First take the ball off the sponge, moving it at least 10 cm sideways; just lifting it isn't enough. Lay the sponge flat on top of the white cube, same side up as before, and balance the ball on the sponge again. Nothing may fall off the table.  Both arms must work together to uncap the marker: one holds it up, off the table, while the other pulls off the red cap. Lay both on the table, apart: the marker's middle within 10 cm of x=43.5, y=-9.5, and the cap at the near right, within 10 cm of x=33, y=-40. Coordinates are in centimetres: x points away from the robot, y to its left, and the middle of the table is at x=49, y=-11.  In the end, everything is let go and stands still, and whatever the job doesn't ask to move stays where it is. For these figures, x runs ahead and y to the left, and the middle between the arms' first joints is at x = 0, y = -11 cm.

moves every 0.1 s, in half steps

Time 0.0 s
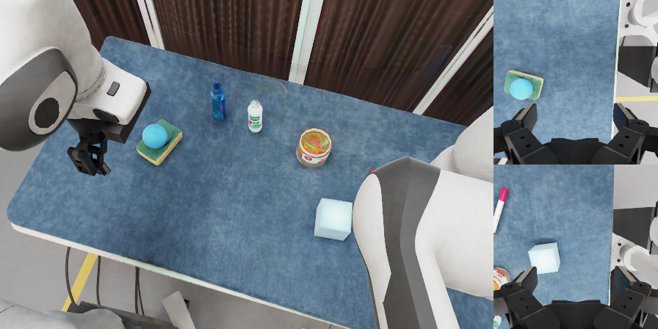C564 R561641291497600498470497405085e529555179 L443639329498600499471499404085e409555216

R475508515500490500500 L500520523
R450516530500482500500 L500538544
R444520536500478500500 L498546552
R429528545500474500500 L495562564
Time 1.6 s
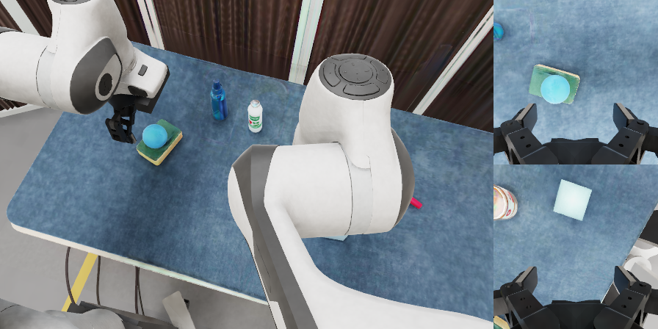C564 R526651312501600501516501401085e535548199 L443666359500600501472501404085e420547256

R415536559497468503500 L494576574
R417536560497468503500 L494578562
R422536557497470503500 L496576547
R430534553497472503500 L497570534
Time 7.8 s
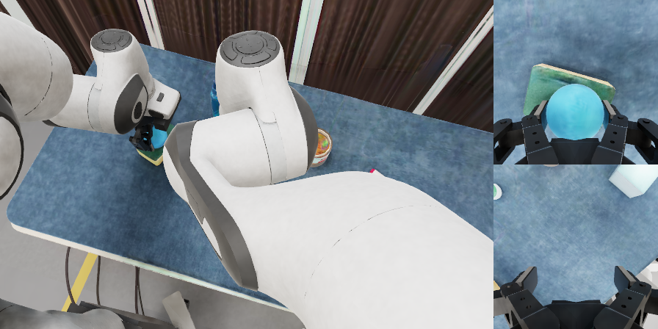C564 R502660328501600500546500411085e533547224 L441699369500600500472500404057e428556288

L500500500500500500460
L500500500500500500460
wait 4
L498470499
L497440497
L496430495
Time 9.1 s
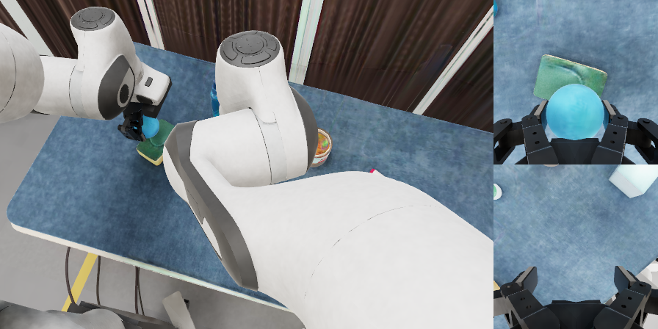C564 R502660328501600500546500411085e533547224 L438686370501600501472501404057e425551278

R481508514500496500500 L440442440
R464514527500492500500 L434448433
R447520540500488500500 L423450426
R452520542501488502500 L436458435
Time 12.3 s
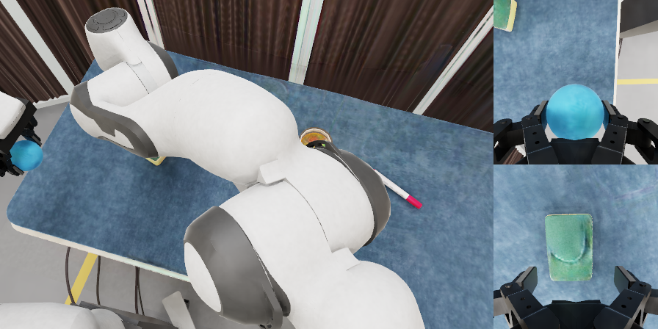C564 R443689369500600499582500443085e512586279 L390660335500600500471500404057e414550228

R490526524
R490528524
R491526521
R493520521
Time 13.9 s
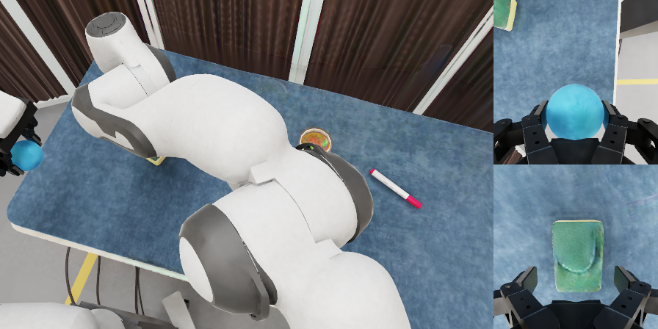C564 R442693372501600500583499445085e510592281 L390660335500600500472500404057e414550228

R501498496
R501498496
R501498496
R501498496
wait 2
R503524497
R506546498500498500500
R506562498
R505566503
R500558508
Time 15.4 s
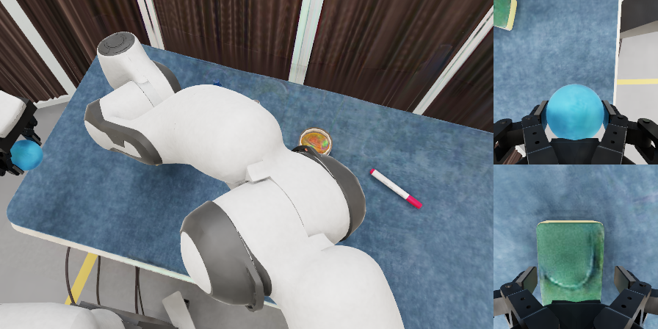C564 R444705371502600498584497446085e509596283 L390660336500600500472500404057e414550229

R493528510
R493528510
R493530510
R493524510
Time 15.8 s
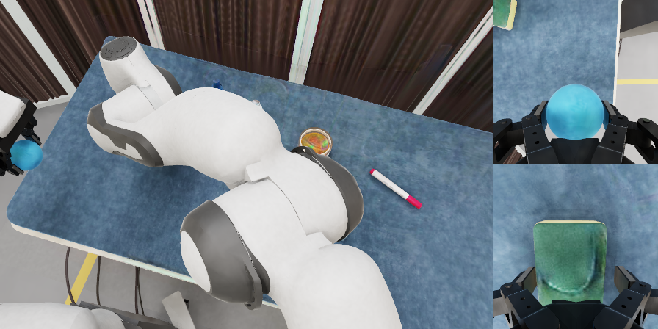C564 R444707370502600498584497446085e509598284 L390660336500600500472500404057e414550229

R493518512
R493512512
R493510512
R493508512
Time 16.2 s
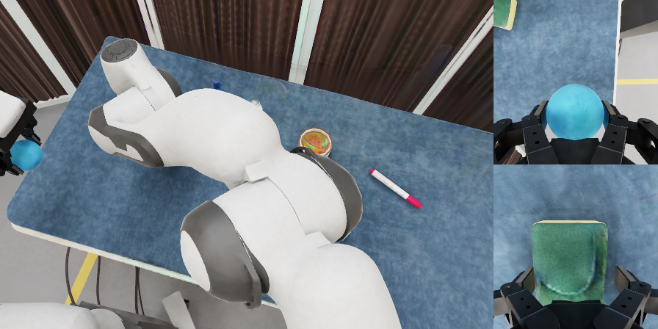C564 R444708371501600498584498446085e509598284 L390660336500600500472500404057e414550229

R493508512
R494508510
R497508505
R499504502
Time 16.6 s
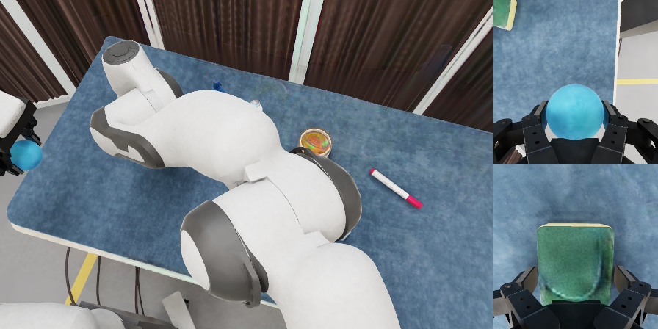C564 R443709372500600500584500446085e509599284 L390660336500600500472500404057e414550229

hold
hold
hold
hold
R500498500499500498460
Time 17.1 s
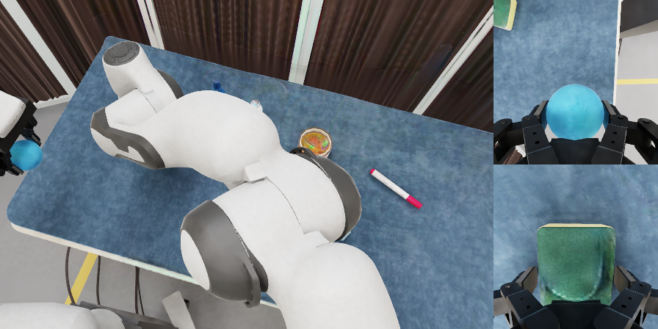C564 R443709372500600500584500446084e509599284 L390660336500600500472500404057e414550229

R500498500499500498460
R500498500499500498460
R500498500500502500460
R502500499498502499460
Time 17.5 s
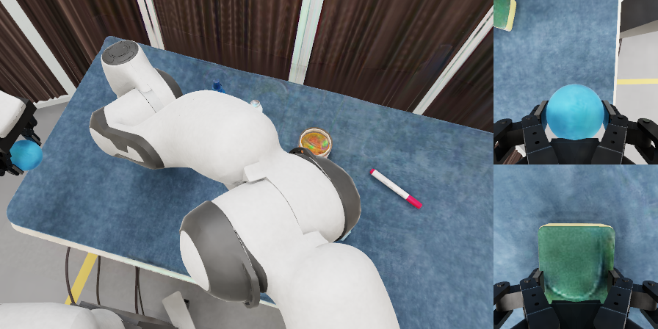C564 R442709372500600501584500446060e508599284 L390660336500600500472500404057e414550229

R503502497498502499460
R503502497498502499460
R503502497498502499460
R501502498
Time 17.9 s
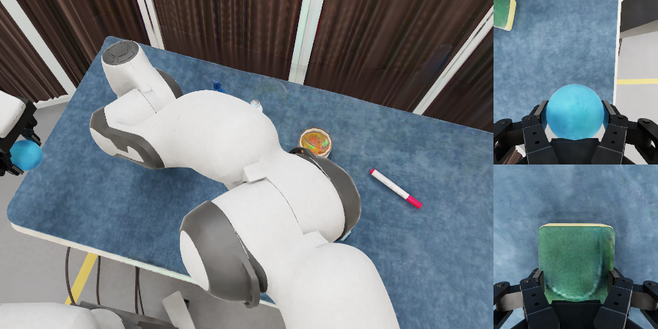C564 R443709372500600500584500446060e508599284 L390660336500600500472500404057e414550229

hold
hold
hold
R505468495
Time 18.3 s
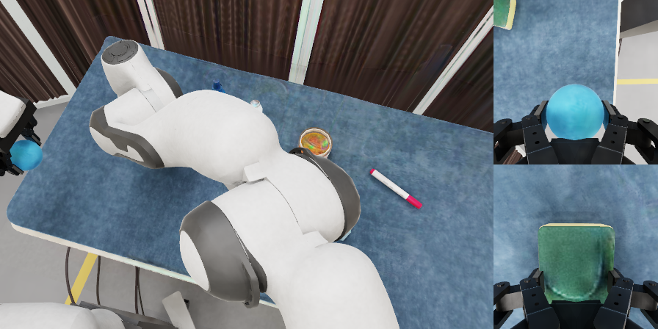C564 R443709372501600500584499446060e509599284 L390660336500600500472500404057e414550229

R510432493
R534420480
R557414466
R579422449
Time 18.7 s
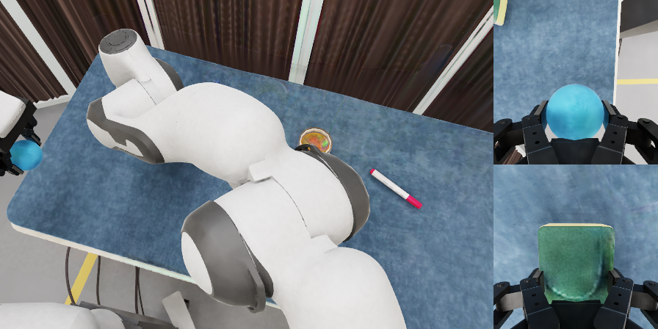C564 R445702373502600501584499446060e510595283 L390660336500600500472500404057e414550229

R572442447
R576458437
R577468433500496506490
R584472429500494508490
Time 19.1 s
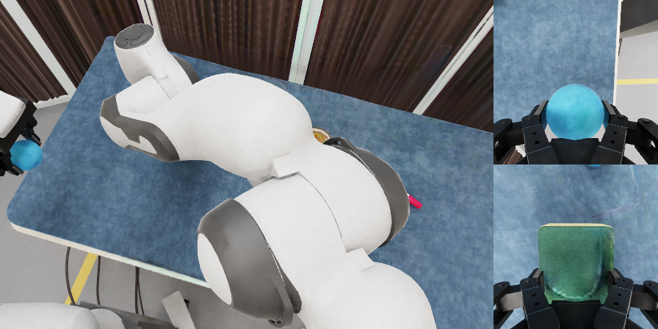C564 R457696368503600499583497444060e516584278 L390660336500600500472500404057e414550229

R572474437500494508490
R575472435502496506490
R577470433502496506490
R582470428502496508490
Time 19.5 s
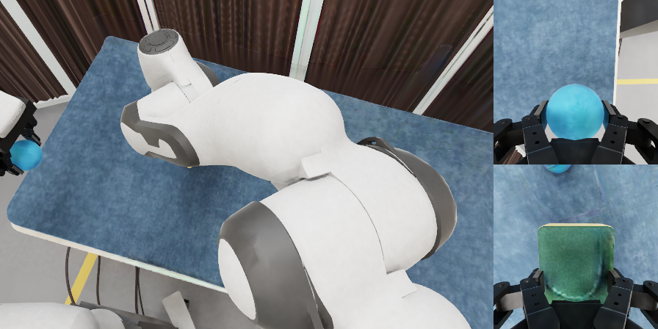C564 R468694362503600498583496444060e522576274 L390660336500600500472500404057e414550229

R567474436502496508490
R572474437504496507490
R575474435504494505490
R582474429504494505490
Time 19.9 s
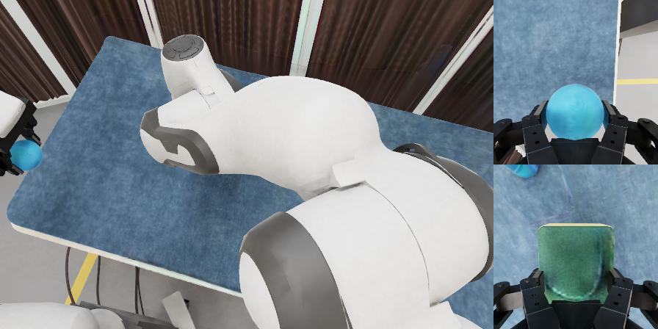C564 R477693358503600498583496444060e526570270 L390660336500600500472500404057e414550229

R568476438504496505490
R572474437504496507490
R575474435504496507490
R583474431505496505490
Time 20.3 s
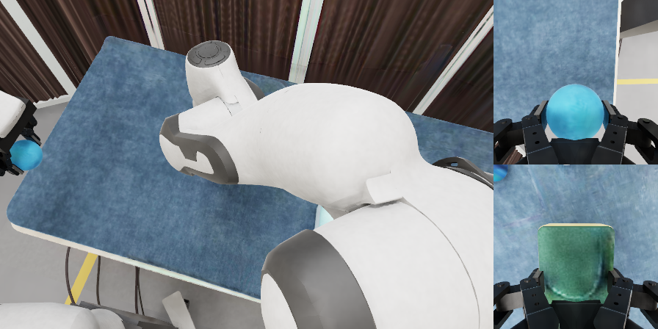C564 R489690351502600497583497444060e531563263 L390660336500600500472500404057e414550229

R569478441505496505490
R570478439505496505490
R574478436505496505490
R583478431505496505490
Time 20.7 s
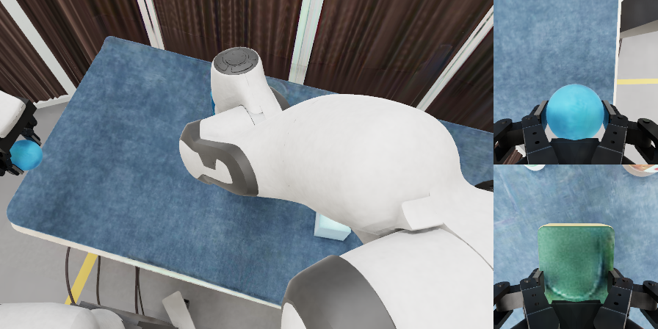C564 R500688346502600497583497444060e534559257 L390660336500600500472500404057e414550229

R569480441505496505490
R573480440505496503490
R574480438507496502490
R583480433507496502490
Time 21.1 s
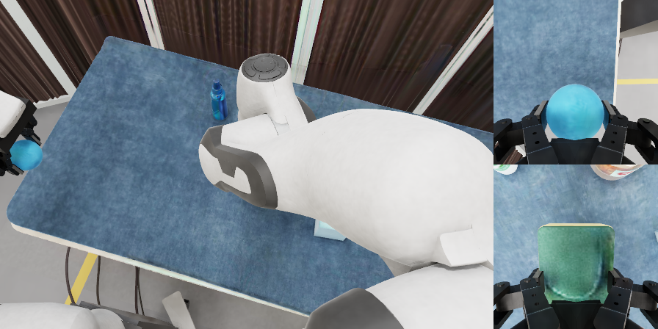C564 R510686340501600497583497445060e536555250 L390660336500600500472500404057e414550229

R569484443507496502490
R573482442507498502490
R579482441507498502490
R588482436507496502490
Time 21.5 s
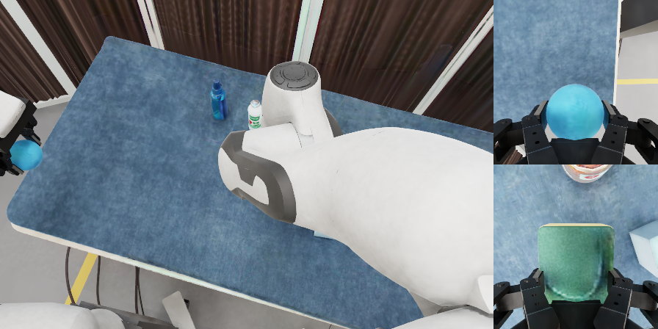C564 R520684335501600496583497445060e537552243 L390660336500600500472500404057e414550229

R572486445507496502490
R574486444509498502490
R577486441508498500490
R586486437506498500490
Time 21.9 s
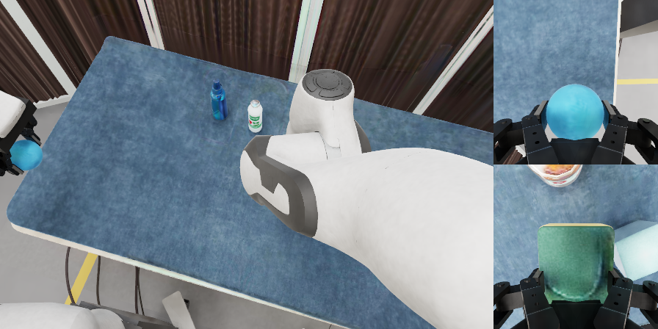C564 R530683330500600497583498445060e538550237 L390660336500600500472500404057e414550229

R568488446506498500490
R571492443506498500490
R571496441506496500490
R573500440506496500490
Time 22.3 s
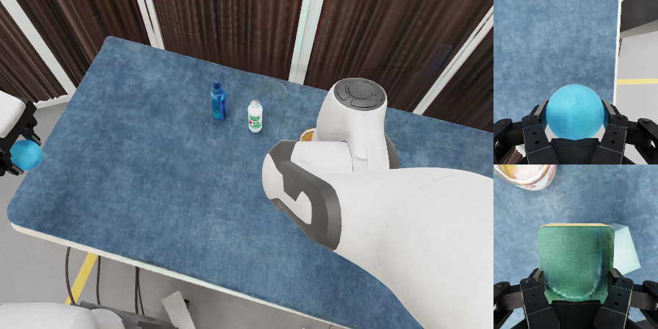C564 R540681324500600496584498445060e539549232 L390660336500600500472500404057e414550229

R564502447508498500490
R548516456508498500490
R531526462508498500490
R520532467506498500490
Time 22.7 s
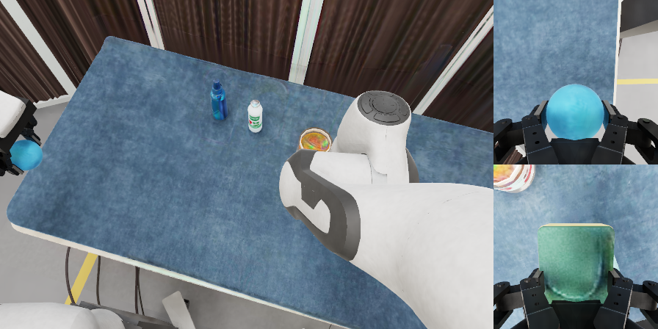C564 R547683320500600497583498445060e539548230 L390660336500600500472500404057e414550229

R517532472506498500490
R517532479506496500490
R517532481506496500490
R518530483
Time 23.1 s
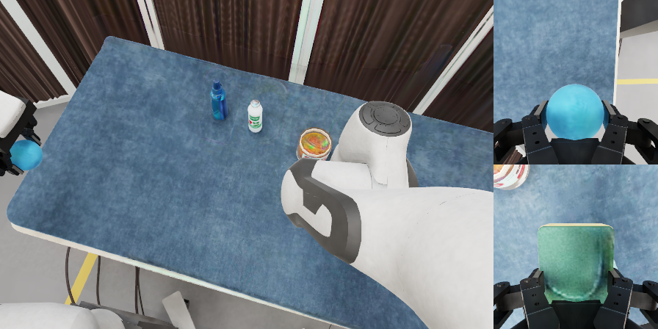C564 R548686319500600498584499445060e540548231 L390660336500600500472500404057e414550229

R517530481
R518530483
R516524483
R514518484
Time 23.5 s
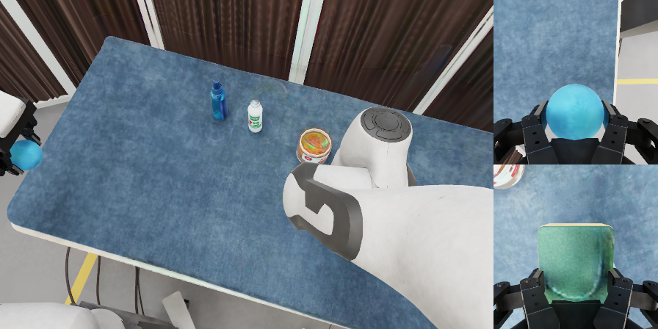C564 R548689319500600498583499445060e541549233 L390660336500600500472500404057e414550229

R514514484
R512510484
R510508485
R505504488
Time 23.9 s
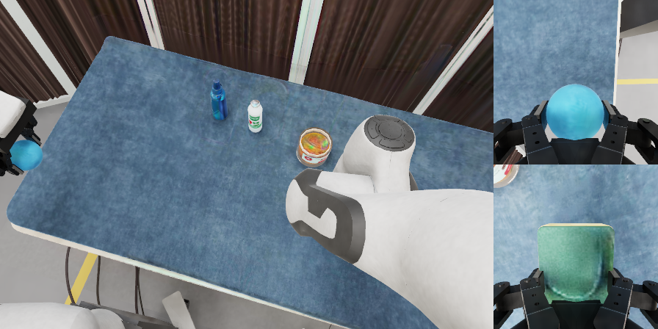C564 R550691317500600499584500446060e541549233 L390660336500600500472500404057e414550229

R502498493
R499494498
R498492501
R498492501
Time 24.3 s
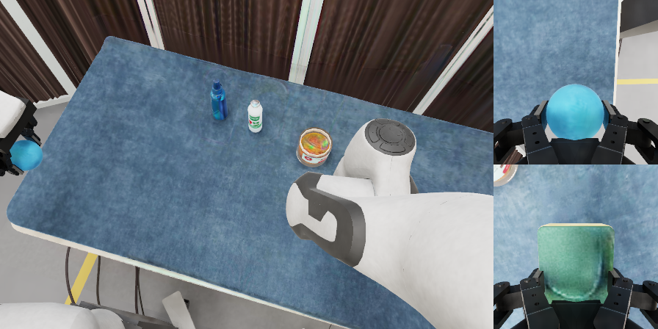C564 R550691317500600500584500446060e541549233 L390660335500600500472500404057e414550229

R499496498
R499498498
hold
hold
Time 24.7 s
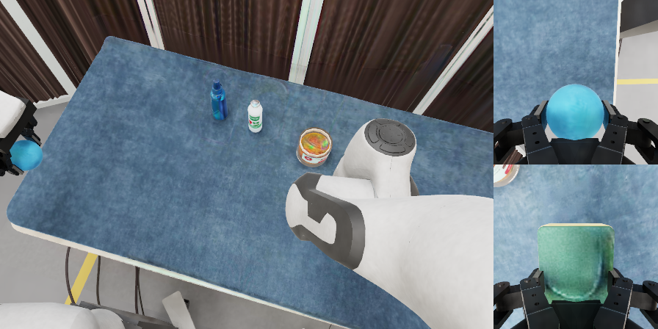C564 R550690317500600501584500446060e541548232 L390660335500600500472500404057e414550229

hold
hold
R500500500498502501525
R500500500498502501525
R500500500498502501525
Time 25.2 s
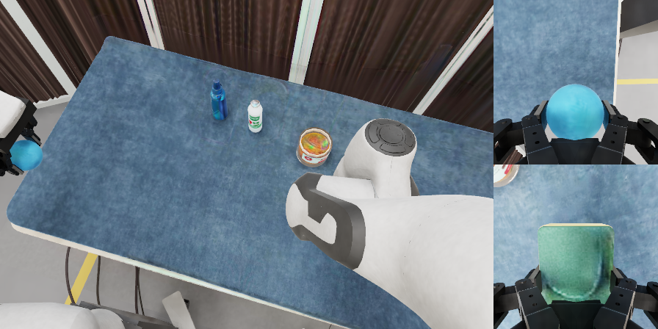C564 R550690317500600501584500446071e541548232 L390660335500600500472500404057e414550229

R500500500498502501519
R498500501498502501510
R498500501
hold
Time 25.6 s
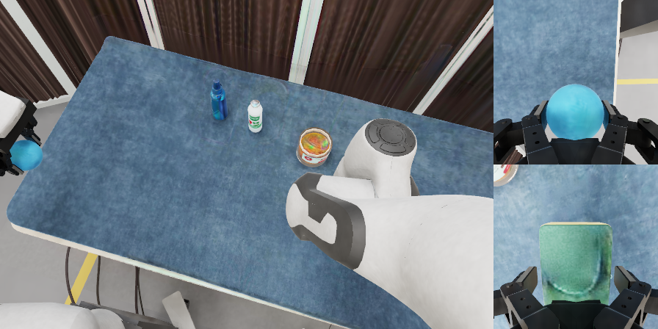C564 R550690317500600500584500446085e541548232 L390660336500600500472500404057e414550229

hold
hold
hold
hold
